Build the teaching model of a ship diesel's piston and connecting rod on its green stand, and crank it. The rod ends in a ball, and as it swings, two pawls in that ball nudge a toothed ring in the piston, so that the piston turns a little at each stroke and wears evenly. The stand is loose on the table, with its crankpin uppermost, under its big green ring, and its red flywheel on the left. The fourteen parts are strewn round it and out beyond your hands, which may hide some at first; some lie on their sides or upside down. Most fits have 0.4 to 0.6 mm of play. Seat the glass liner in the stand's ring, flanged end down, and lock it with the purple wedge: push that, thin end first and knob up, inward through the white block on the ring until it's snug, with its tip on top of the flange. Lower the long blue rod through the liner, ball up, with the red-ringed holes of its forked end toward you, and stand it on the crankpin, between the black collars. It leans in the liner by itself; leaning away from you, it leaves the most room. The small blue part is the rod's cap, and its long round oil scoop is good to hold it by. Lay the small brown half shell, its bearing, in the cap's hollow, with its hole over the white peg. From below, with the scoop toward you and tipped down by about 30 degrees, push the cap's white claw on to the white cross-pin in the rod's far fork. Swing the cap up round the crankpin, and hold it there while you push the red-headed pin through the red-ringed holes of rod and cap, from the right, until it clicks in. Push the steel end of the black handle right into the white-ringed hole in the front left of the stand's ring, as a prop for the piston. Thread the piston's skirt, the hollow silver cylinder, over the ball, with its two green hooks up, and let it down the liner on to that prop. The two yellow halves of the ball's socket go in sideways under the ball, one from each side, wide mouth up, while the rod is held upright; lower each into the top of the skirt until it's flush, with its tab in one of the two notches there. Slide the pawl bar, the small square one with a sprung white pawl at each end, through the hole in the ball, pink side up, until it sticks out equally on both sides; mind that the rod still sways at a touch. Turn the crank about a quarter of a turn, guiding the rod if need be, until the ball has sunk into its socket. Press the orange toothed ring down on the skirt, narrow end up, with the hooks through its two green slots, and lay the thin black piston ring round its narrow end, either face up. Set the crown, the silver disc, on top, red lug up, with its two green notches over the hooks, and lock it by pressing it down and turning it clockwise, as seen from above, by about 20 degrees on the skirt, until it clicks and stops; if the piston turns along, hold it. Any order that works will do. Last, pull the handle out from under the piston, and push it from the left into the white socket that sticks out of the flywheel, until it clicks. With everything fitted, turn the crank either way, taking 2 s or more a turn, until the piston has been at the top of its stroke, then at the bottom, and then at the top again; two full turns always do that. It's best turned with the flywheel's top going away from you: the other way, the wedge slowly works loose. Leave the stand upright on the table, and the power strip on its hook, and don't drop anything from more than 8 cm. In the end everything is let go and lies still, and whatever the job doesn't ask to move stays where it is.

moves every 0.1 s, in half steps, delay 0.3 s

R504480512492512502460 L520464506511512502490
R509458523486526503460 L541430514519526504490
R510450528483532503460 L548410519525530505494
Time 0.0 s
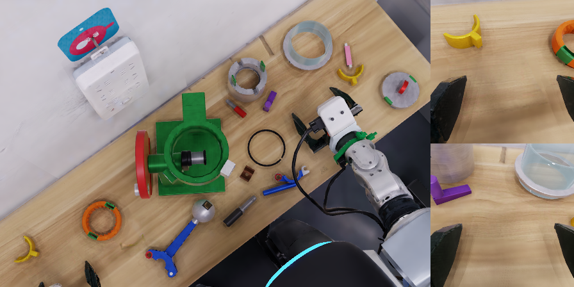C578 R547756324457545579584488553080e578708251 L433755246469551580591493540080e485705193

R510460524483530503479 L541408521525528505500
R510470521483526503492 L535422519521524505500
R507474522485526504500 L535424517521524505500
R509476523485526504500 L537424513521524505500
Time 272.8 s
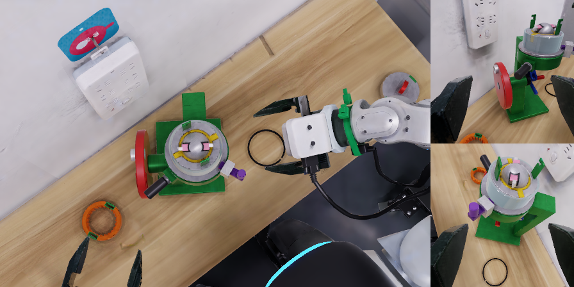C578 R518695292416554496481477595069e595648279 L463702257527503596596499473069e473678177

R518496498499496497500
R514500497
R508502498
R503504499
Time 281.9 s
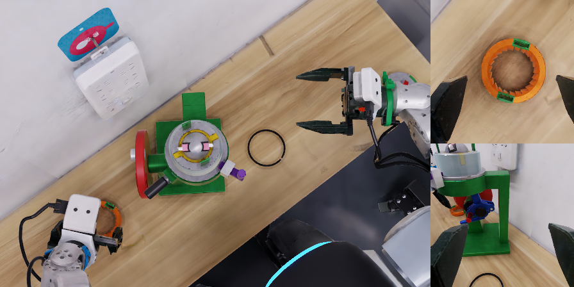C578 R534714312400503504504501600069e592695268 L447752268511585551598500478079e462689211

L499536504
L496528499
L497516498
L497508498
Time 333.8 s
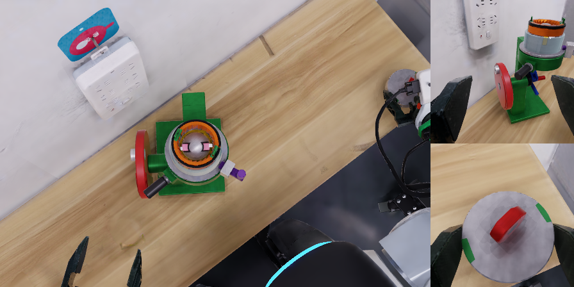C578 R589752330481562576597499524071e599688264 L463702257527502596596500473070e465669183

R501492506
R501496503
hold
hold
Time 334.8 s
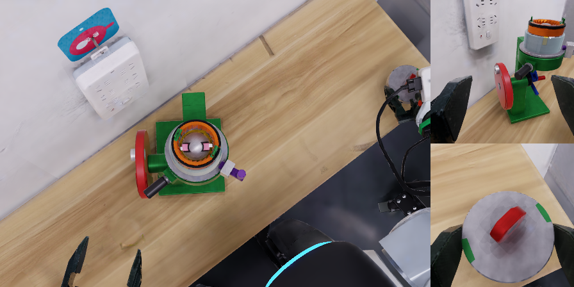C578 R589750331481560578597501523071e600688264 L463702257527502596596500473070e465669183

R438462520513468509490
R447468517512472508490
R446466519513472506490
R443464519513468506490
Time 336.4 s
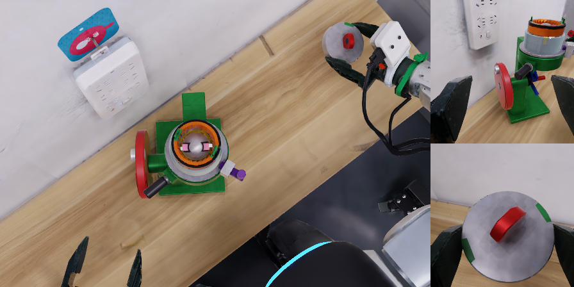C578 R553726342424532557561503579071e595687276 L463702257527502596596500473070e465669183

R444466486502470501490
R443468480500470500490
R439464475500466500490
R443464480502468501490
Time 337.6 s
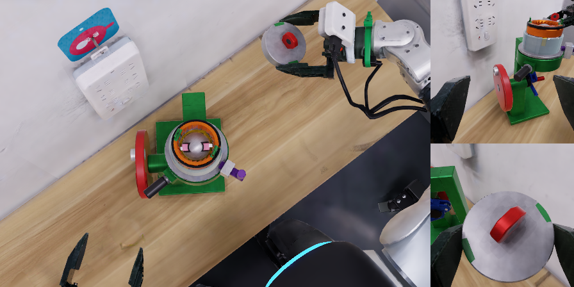C578 R526708333405529509510503599071e588681288 L464701259531502595595501469076e465669184

R447468456503470492490 L522506532494524501500
R453470453504472491490 L522508532493524503500
R453470445504472488490 L523508533493526503500
R453468445505472489490 L521504534493526503500
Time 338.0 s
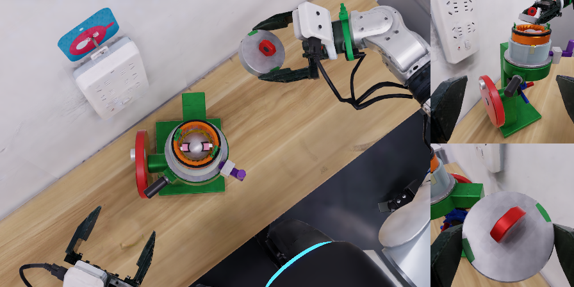C578 R517702327405531491491501600071e584679291 L469700266545503589589501455079e463673188

R454470439505472486490 L520508531492524502500
R456472438506472485490 L521506534493526503500
R458472434506474485490 L521504534496524502500
R458476434507474486490 L519504535495524504500
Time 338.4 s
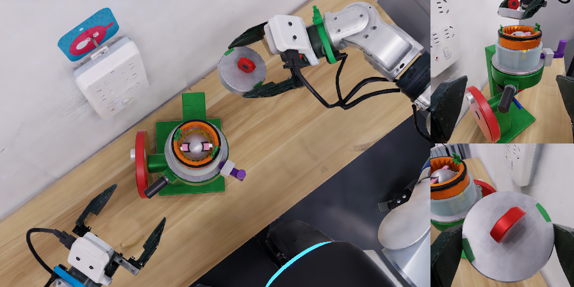C578 R509698318410538476475501597071e581676294 L473701273559506580580501441079e461678194

R457476432509474484490 L521504536495526504500
R458474434509476484490 L521500536495526504500
R463482441509478484490 L517502531496524502500
R471490451506482487490 L514500529496520502500
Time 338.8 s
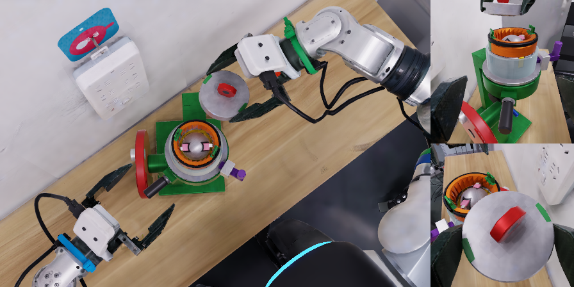C578 R503694308418545465461501592071e578673297 L477701278570508571572501430079e459682201

R474492460505486489490 L511500527496516502500
R477492470506488492490 L508498520496514502500
R480492476506490495490 L507496517499512502500
R484492484505494496490 L505494513502508501500
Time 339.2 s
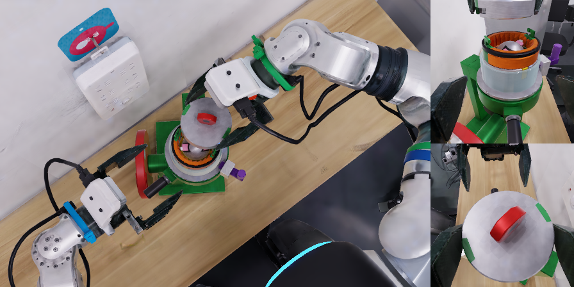C578 R497691296429554455447502585071e570670300 L481701285580511559559500419079e459685212

R490498490504496498490 L503494509
R491502496 L501492506
R491506499 L502488504
R491508499 L504488505
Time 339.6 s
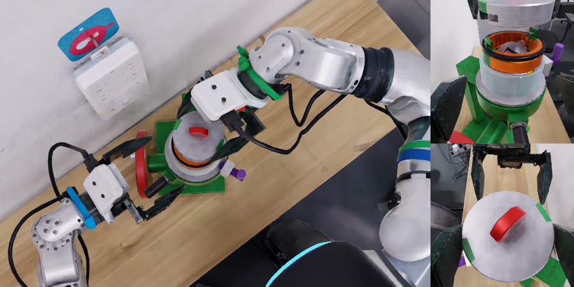C578 R494691292434558452443504582071e566669301 L483702287584512553554499416079e459685217

R490508500 L504488505
R490502500505498503490 L502490504
R490496500505498503490 L501492503
R492492502 L501494503
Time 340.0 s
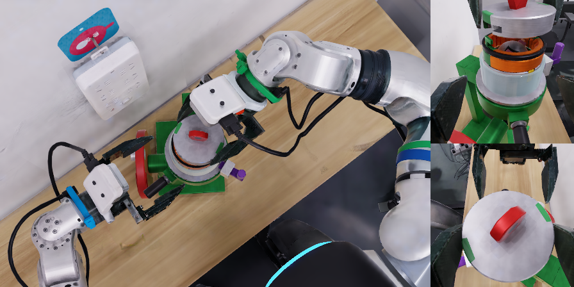C578 R494693292435558451443505582071e566670301 L483702287584513553554499416079e459685218

R492492502 L502496501
R492492502
R493492503
R496494502
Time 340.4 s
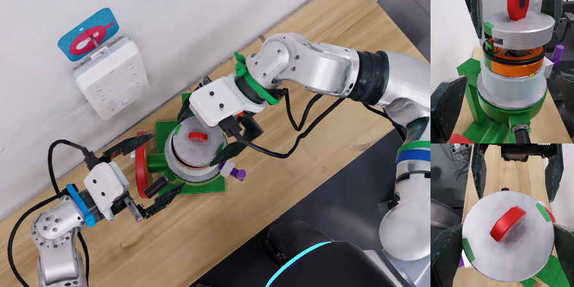C578 R494694291435558451442504581071e566671301 L483701288584512553553500415079e459685218

R497496501
hold
hold
hold
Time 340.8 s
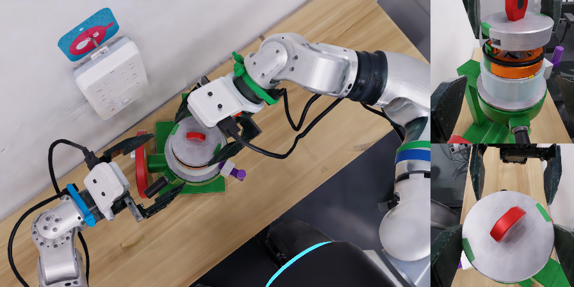C578 R493694292435558452442502581071e565671301 L483701288584512553553500415079e459685218

hold
R500502500
R500506500
R500506500
R500506500
R501506498
R503506499
R503506499
R503504499
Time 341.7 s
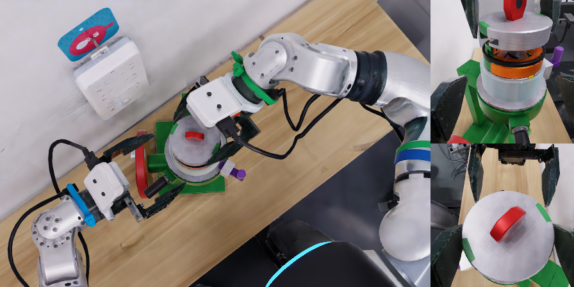C578 R493694292434558452442501581071e565671301 L483701288584512553553500415079e459685218

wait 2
R502504501
R502504501
R502506501
R502508501
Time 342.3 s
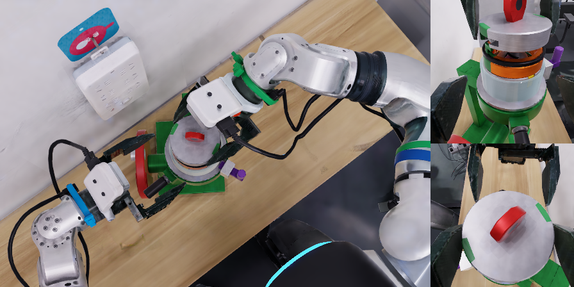C578 R493694292434558452442502581071e565671301 L483701288584512553553500415079e459685218

R502510501
R500508500
R500510500
R500508500
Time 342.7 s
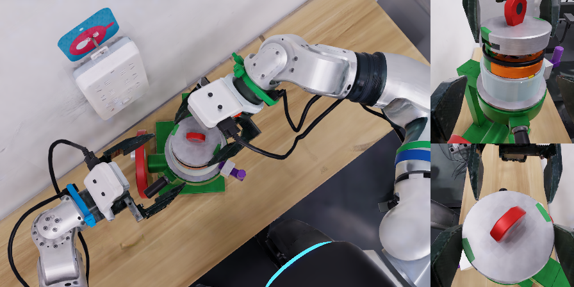C578 R493695292435558452442502581071e566671301 L483701288584512553553500415079e459685218

R500510500
R498510499
R498508499
R500506500
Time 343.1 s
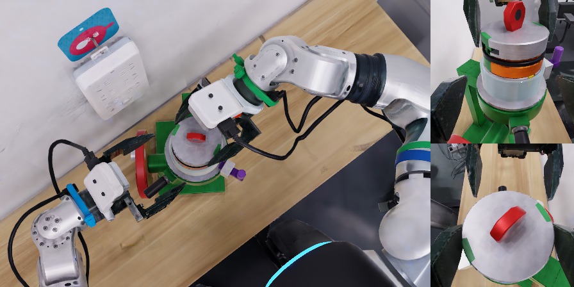C578 R494696292434558452442502581071e566672301 L483701288584512553553500415079e459685218

R501506498
R501506498
R501506498
R500500500500500500490
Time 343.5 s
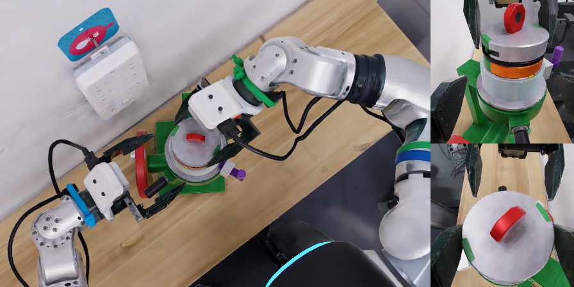C578 R493697292434558452442501581071e566672301 L483701288584512553553500415079e459685218

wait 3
L512502508
L524502514
L523504513
L524504511
L521504512
L523502513
L516502509
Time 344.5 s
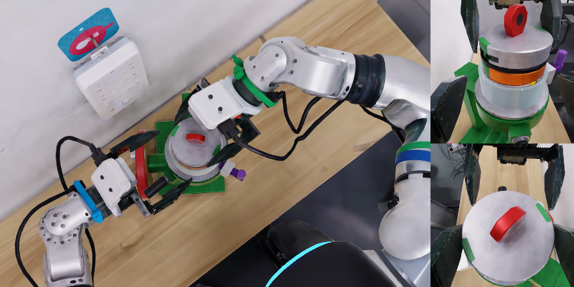C578 R493697292434558452442501581071e566672301 L486701289584511553554500416079e460685219

L516502509
L516502509
L518502510
L519502511
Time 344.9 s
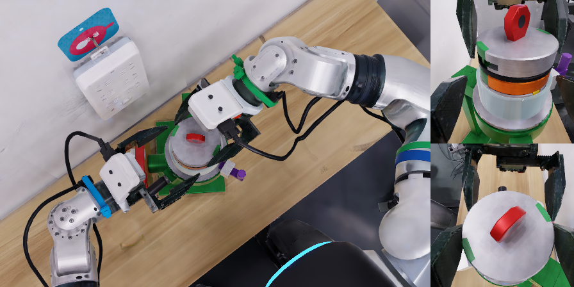C578 R493697292434558452442501581071e566673301 L488702291584512553554500416079e460686220

L514500507
L509500504
L506500502
L505500503501502503477
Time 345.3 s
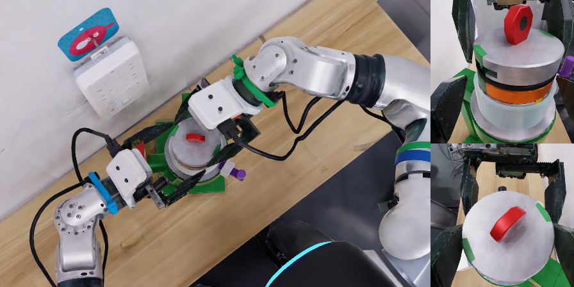C578 R493697292434558452442501581071e566673301 L490702292584512553554500416079e460686221

L505500503501502503477
L503500502501500503487
L503498502500500500488
L503498502500500500488
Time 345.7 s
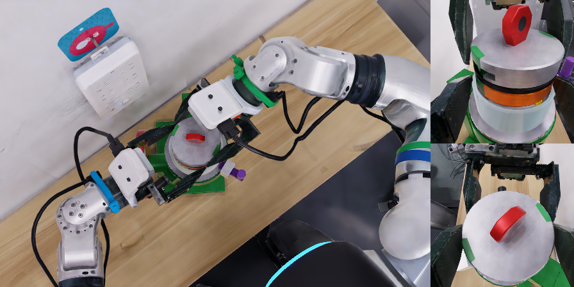C578 R493697292434558452442501581071e566673301 L491702292584512553553500415069e461687221

L503498502500500500488
hold
hold
hold
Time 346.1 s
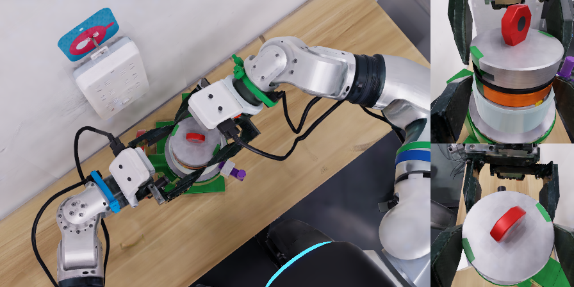C578 R493697292434558452442501581071e566673301 L491702293584513553553500415068e460686221

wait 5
R502506501499500497490
R504512501499502494490 L502498501
R503514502
R506518502500502493490
R508524503500504490490
R508524503498504489490
R508522503500514490490
R508522503500526490490
R508522503497534491490
R508522503497536491490
R508522503497536491490
R509522501497536491490
R509524501495536489490
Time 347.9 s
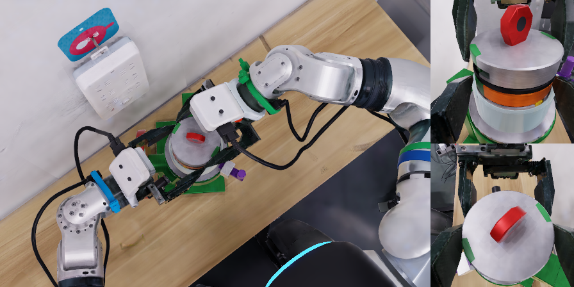C578 R493697292429558461452501588071e568673300 L491702293584513553553500415068e460686221

R511524502495536489490
R511524502497524491490
R512524501497514491490
R512524501496506488490
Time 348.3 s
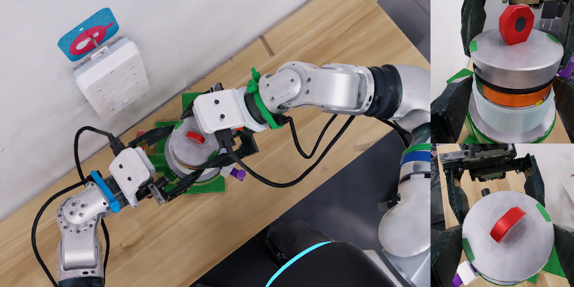C578 R493697292423558475470501595071e570675299 L491702292584513553553499415068e460686221

R512524501496504488490
R512524501495504489490
R513524499495502489490
R513524499495502489490
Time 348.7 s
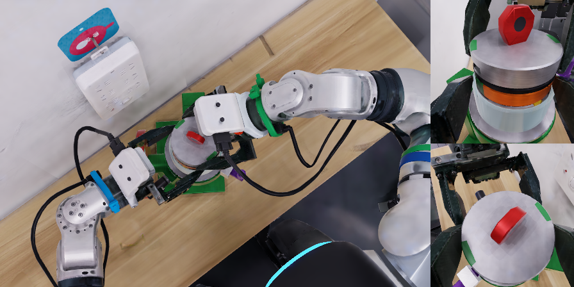C578 R493697292421558480476501597071e570676299 L491702292584513553553499415068e460686221

R513524499495502489490
R507516500497502493490
R503506499499502497490
R500498500500500500490 L503498502503500499514
R494490501502500504490 L503498502501500498512
R497492501 L477496484500500500509
R497494501 L449494465
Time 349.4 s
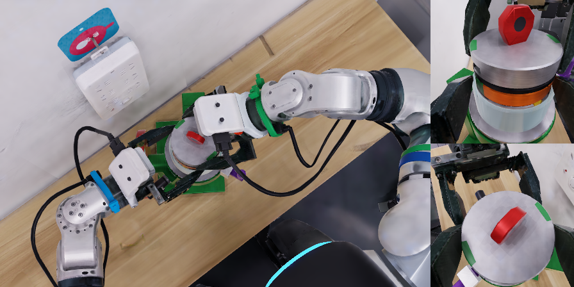C578 R493697292421558480476501597071e569676299 L491702293584513553553500415069e460686221

R497494501 L432492458497494493460
R497494501 L435494457497488483460
R497494501 L442500460497480473465
R497494501 L449502465498476467484
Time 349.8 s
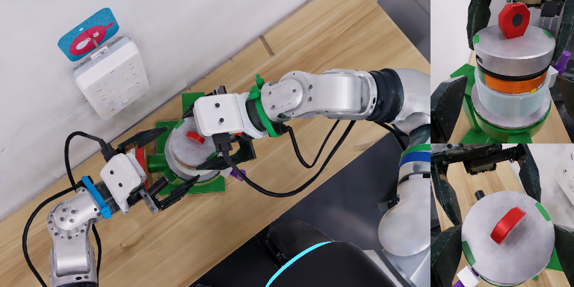C578 R493697292421558481477501597071e569676299 L486702290584513553554500416072e460686218

R497494501 L457504468499474463494
R497494501 L457504470497472462500
R497494501 L461504473497472462500
R497496501 L464504475497472462500
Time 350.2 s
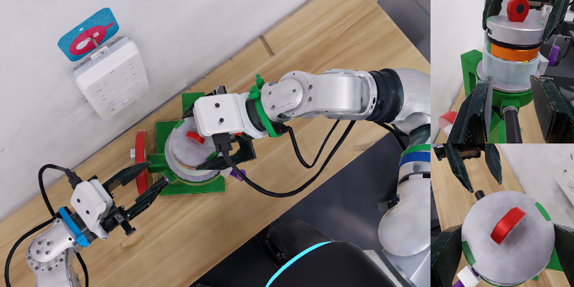C578 R493697292421558481477501597071e569676299 L478703283579502562562488422031e460687211

R497496501 L470506480497472462500
R497496501 L478506482497472462500
R497496501 L486506488496472463500
L490508490496472463500
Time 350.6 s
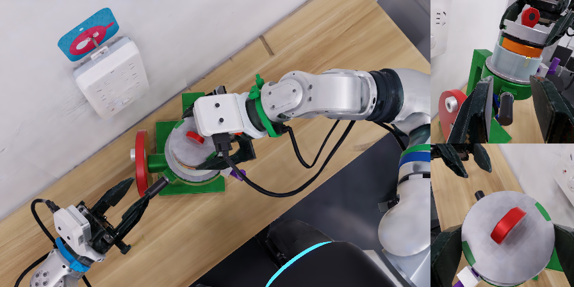C578 R493697292421558481477501597071e569676299 L472705278566487574569470434031e463690205

L495508494497472462500
L497510493497472462500
L499510494497474462500
L501510496496474463500
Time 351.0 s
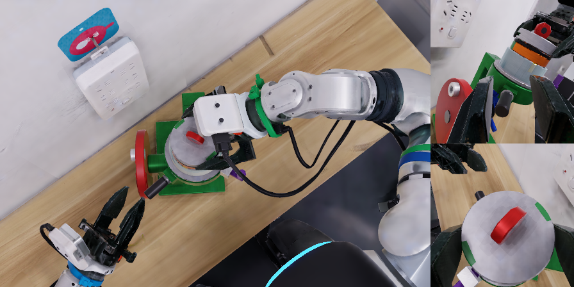C578 R493697292421558481477501597071e569676299 L470707276548476585570452447031e466693199

L501512496495474462500
L502512494495472462500
L501512491496472461500
L503512492496474463500
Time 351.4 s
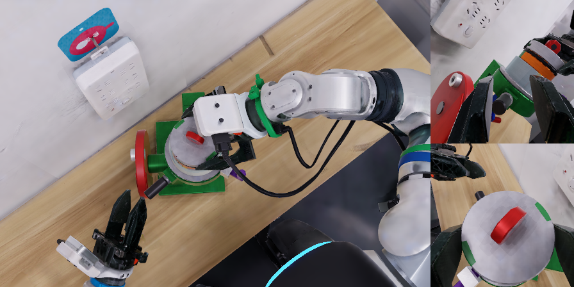C578 R493697292421558481477501597071e569676299 L471709276529470591566438458031e470696195

L503514492496474463500
L505516493495474462500e552522480
L506518492495474462500e557522481
L508516491495476462500
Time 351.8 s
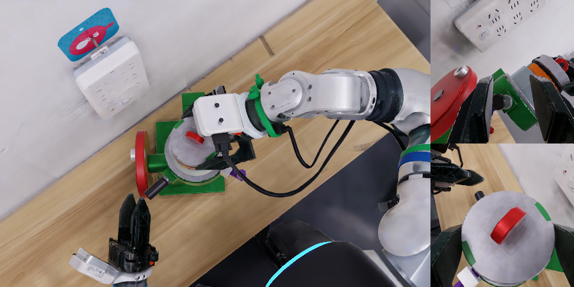C578 R493697292421558481477501597071e569676299 L471711275503468595554421472031e477700191

L508516491493478464500
L508516491495476462500
L511518491495476462500
L513520492495476462500e565512494
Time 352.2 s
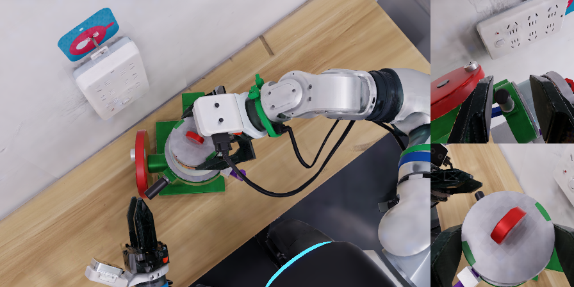C578 R493697292421558481477501597071e569676299 L471714274480473594538409482031e486703189

L514520490496476461500e570510497
L513518492495476462500
L512508494496488478500
L515504496497496491500
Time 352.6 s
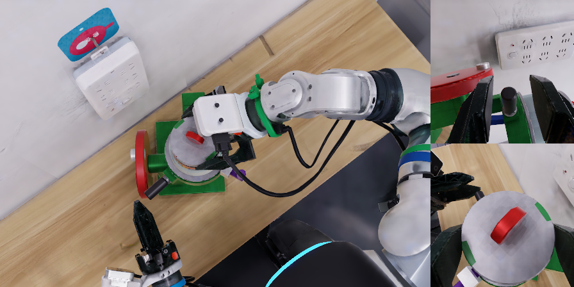C578 R493697292421558481477501597071e569676299 L471717274458483589517402490031e495706188

L517504497
L517504497
L518504498
L518502498
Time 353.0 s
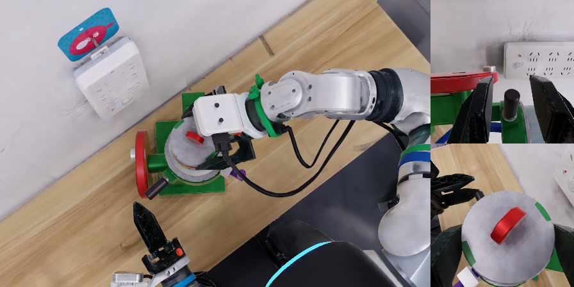C578 R493697292421558481477501597071e569676299 L470718273448490585506400492031e501707189

L513502499
L507500500
hold
hold
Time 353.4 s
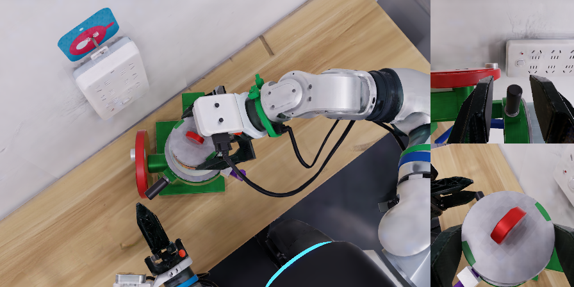C578 R493697292421558481477501597071e569676299 L472718273449491586505400493031e502707189

hold
hold
hold
L507498515510500507500
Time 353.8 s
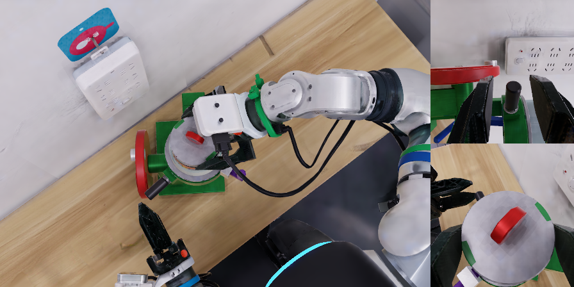C578 R493697292421558481477501597071e569676299 L473718273449491586505400493031e502707189

L514498529521498515500
L519500535521496515500
L521506529515498513500
L521504522507500507500
L519502518
L514500512
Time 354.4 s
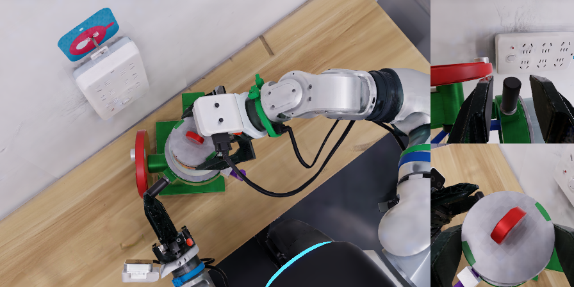C578 R493697292421558481477501597071e569676299 L474717278449478583512402482031e504709195

L507500507
L502500504500500500476
L502500504500500500476
L502498504500500500488
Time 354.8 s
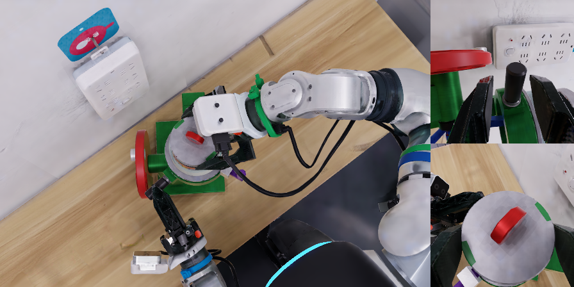C578 R493697292421558481477501597071e569676299 L477718280449475583514403480031e505710198

L502500504500500500491
L502500504500502500492
L501500503500502500492
L495500497
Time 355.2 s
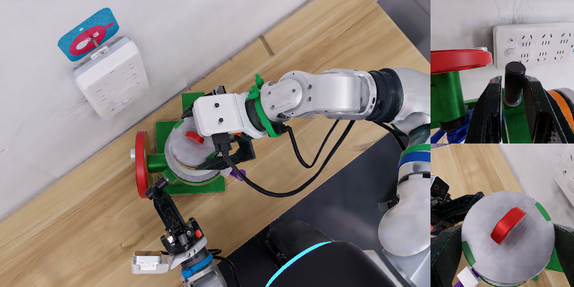C578 R493697292421558480476501597071e569676299 L477718280449475582515403480016e505710198

L487500491
L481500485
L479498481e502496487
L475498476e504496483
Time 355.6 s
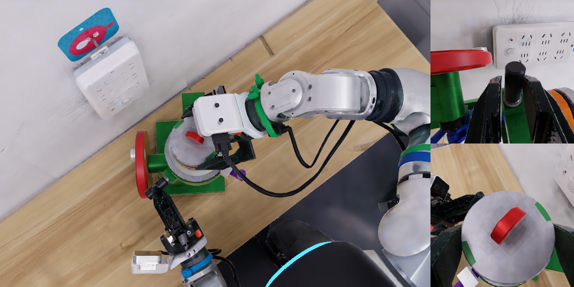C578 R493697292421558480476501597071e569676299 L477718280450475583515403480016e505710198

L472498473
L478498480
L478498480
L483498483
